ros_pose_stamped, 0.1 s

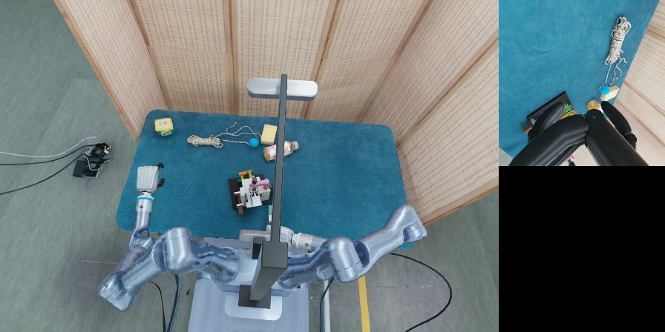R 151 -64 139, 0 1 -100, -6 100 1, 8, tips -27 101 103, -49 109 129, -53 87 95, -55 85 65, -70 83 53. L 352 422 218, 54 -47 -70, 81 8 57, 42, tips 23 96 121, 45 126 140, 38 76 82, 48 74 63, 62 70 51. Camera -155 32 1297, 47 2 -88, 8 -100 2
right_pose: {position: {x: 0.1509, y: -0.0635, z: 0.1393}, orientation: {x: 0.031, y: -1.000, z: -0.004, w: 0.000}}
right_gripper: {position: 0.0083}
right_thumb: {thumb_x: -0.0267, thumb_y: 0.1008, thumb_z: 0.1034}
right_index: {index_x: -0.0491, index_y: 0.1089, index_z: 0.1290}
right_middle: {middle_x: -0.0525, middle_y: 0.0869, middle_z: 0.0951}
right_ring: {ring_x: -0.0551, ring_y: 0.0847, ring_z: 0.0648}
right_little: {little_x: -0.0704, little_y: 0.0828, little_z: 0.0531}
left_pose: {position: {x: 0.3519, y: 0.4216, z: 0.2181}, orientation: {x: 0.678, y: 0.626, z: 0.043, w: 0.384}}
left_gripper: {position: 0.0417}
left_thumb: {thumb_x: 0.0235, thumb_y: 0.0965, thumb_z: 0.1210}
left_index: {index_x: 0.0448, index_y: 0.1263, index_z: 0.1397}
left_middle: {middle_x: 0.0382, middle_y: 0.0760, middle_z: 0.0824}
left_ring: {ring_x: 0.0483, ring_y: 0.0745, ring_z: 0.0633}
left_little: {little_x: 0.0624, little_y: 0.0700, little_z: 0.0512}

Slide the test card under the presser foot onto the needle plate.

right_pose: {position: {x: 0.1411, y: -0.0342, z: 0.1400}, orientation: {x: 0.112, y: -0.994, z: -0.005, w: -0.001}}
right_gripper: {position: 0.0000}
right_index: {index_x: -0.0490, index_y: 0.1087, index_z: 0.1289}
left_pose: {position: {x: 0.3520, y: 0.4216, z: 0.2182}, orientation: {x: 0.677, y: 0.626, z: 0.043, w: 0.384}}
left_gripper: {position: 0.0437}
left_thumb: {thumb_x: 0.0232, thumb_y: 0.0970, thumb_z: 0.1202}
left_index: {index_x: 0.0448, index_y: 0.1259, index_z: 0.1396}
left_little: {little_x: 0.0623, little_y: 0.0700, little_z: 0.0511}
